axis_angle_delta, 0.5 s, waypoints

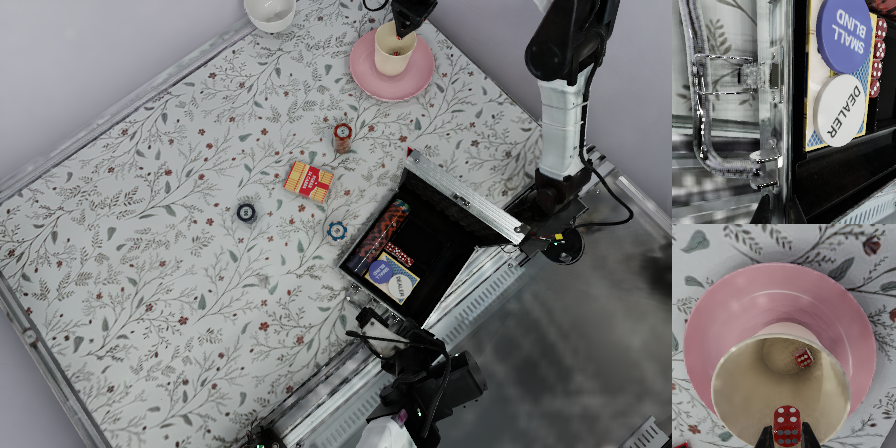R 456 -403 121, 10 11 -99, 27 -96 -8, 14. L 1 -18 35, 36 -46 -81, 17 -82 54, 11. Camera 115 71 759, 17 -15 -97, -64 -76 0

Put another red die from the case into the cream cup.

right position: 0.5 0.7 1.5; rotation: 0.48 -0.78 0.40 4.3; gripper: 0.8
left position: 0.1 -0.2 -0.4; rotation: -0.70 -0.61 0.38 0.5; gripper: 0.0
